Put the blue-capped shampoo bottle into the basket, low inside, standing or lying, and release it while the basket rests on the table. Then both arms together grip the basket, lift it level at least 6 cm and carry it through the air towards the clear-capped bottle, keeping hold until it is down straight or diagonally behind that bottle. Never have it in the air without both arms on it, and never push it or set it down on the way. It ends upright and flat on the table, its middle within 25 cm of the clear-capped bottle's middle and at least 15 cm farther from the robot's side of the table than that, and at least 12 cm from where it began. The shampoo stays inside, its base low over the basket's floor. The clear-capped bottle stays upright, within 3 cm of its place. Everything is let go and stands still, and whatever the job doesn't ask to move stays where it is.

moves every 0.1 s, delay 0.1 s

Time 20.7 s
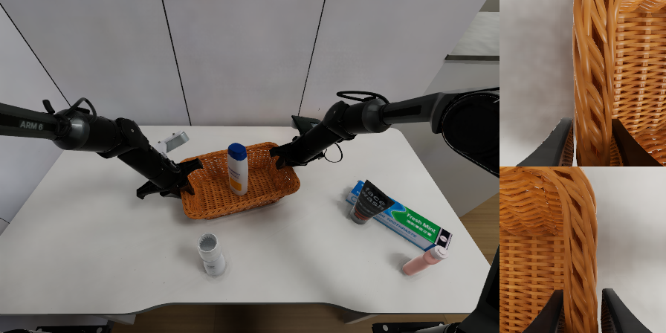C550 R525625356457588522589536529039 L464627332533594508589466529039

R496496501501498501510 L499496500500499499511
R496491502502498501500 L499495501
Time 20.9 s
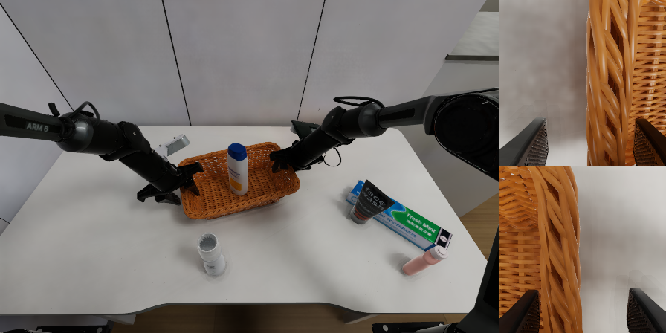C550 R525626356457588521589537528049 L464627332533594508589466529049

R497492502 L499495501
R497493502 L500495501
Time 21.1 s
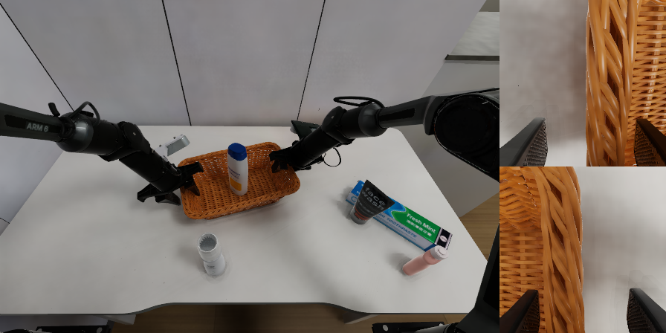C550 R525626356457588521589537528049 L464627332533594508589466529049

R501486500 L498488500
R504480498 L496482498
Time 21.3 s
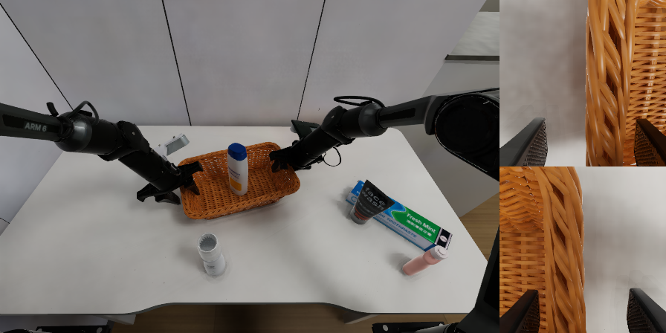C550 R525625356457587522589536529049 L463626332534594509589465529049

R507473496 L493474498
R511470493 L491469497
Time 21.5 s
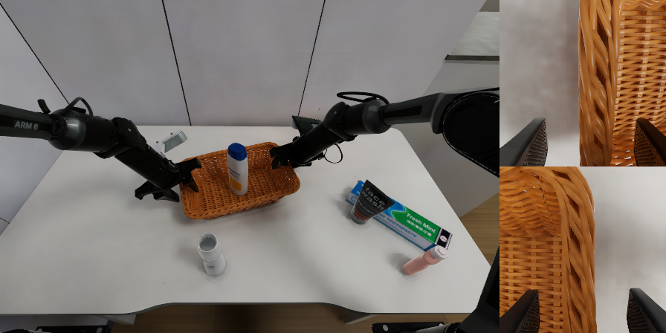C550 R525620357456586524588537530049 L463622332535593509589464530049

R513470492 L490466497
R514470491 L490464499
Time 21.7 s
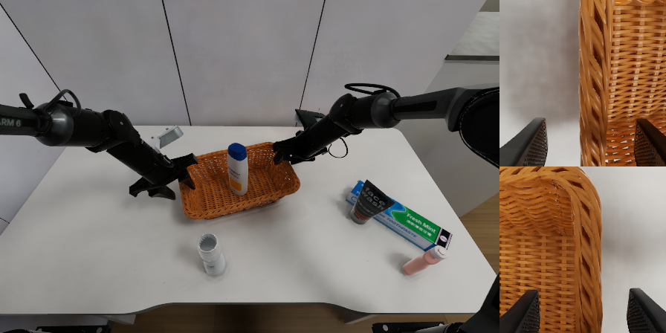C550 R526614356455586524588537531049 L461617331535593509589464529049

R513474491 L492467499
R511476493 L493471499
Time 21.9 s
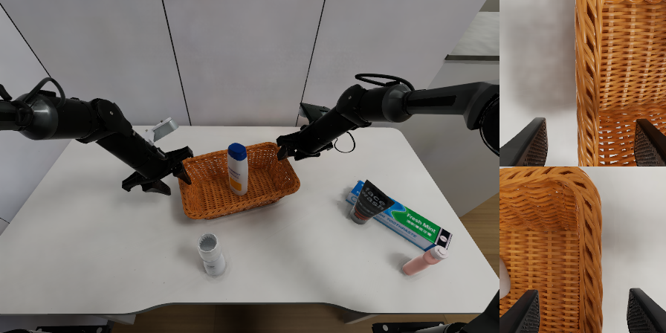C550 R528610355455586524588537530049 L460611331535593509589464529049

R507486495 L495482500
R505493498 L496490500
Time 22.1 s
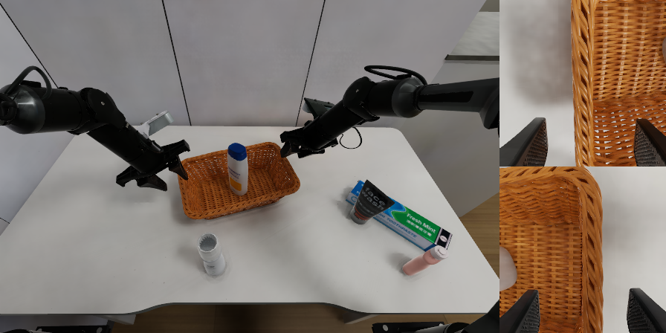C550 R529607354455587523588537530049 L460609331535593509589464529049

R503498499 L498496501
R503499500 L498497502
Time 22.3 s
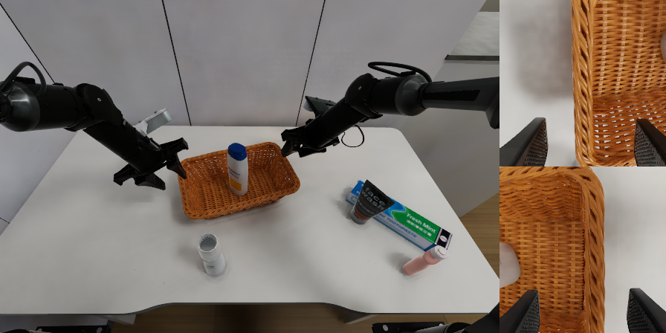C550 R529606354455587522588537530049 L459608330535593508589464529049

R503499500 L498497502
R503499500 L498497502
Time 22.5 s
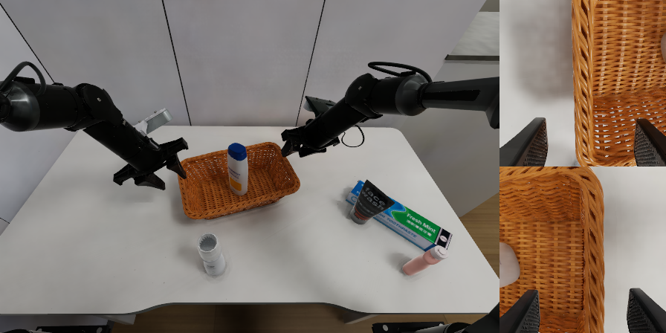C550 R529606354456587522588537530049 L459607331535593509589464529049

R502499501 L499498502
L500498501
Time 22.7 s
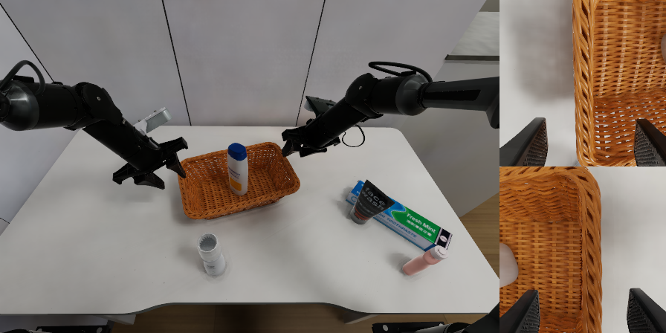C550 R530606354456587523588537529049 L459607331534594509589465529049

hold
hold
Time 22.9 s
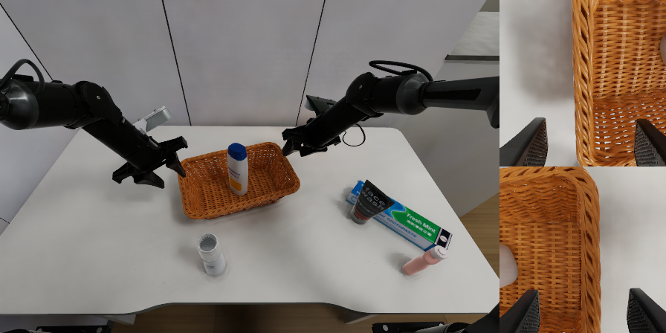C550 R530606354456587523588537529049 L459607331534594509589465529049

hold
hold
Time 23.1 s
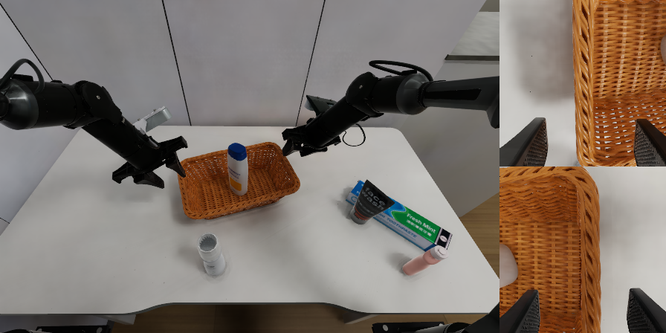C550 R530606354456587523588537529049 L459607331534594509589465529049

hold
hold
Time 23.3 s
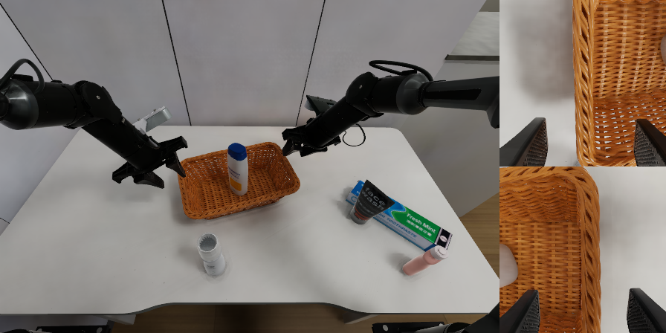C550 R530606354456587523588537529049 L459607331534594509589465529049

hold
hold
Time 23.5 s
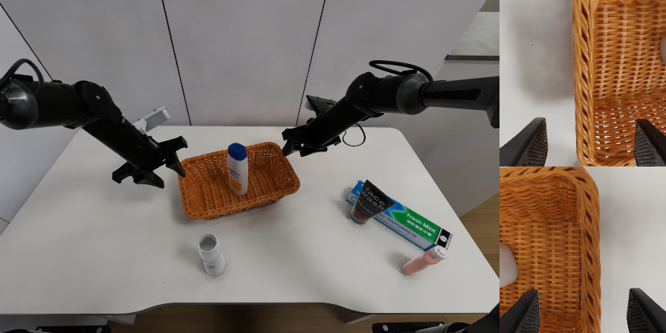C550 R530606354456587523588537529049 L459607331534594509589465529049

hold
hold
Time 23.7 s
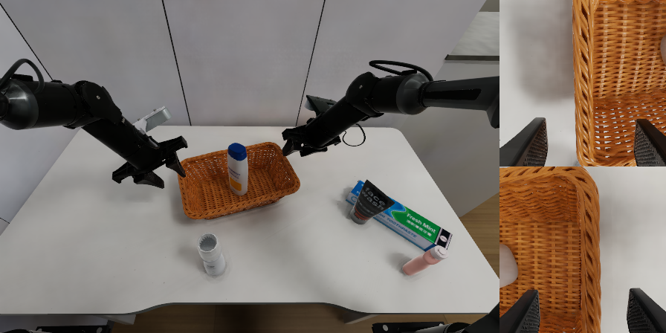C550 R530606354456587523588537529049 L459607331534594509589465529049

hold
hold
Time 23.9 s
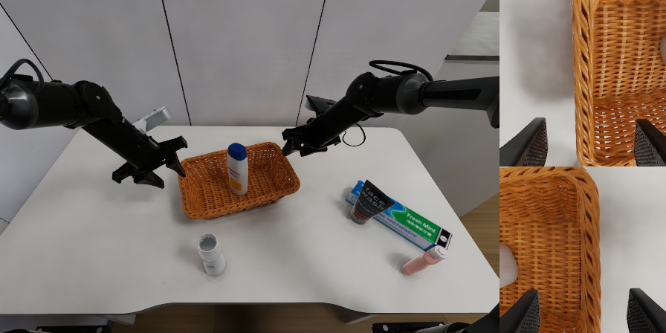C550 R530606354456587523588537529049 L459607331534594509589465529049

hold
hold
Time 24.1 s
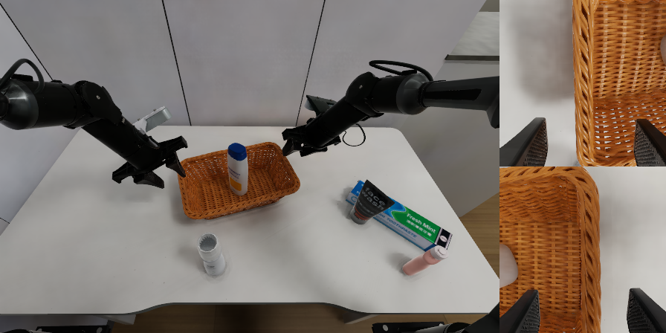C550 R530606354456587523588537529049 L459607331534594509589465529049

done
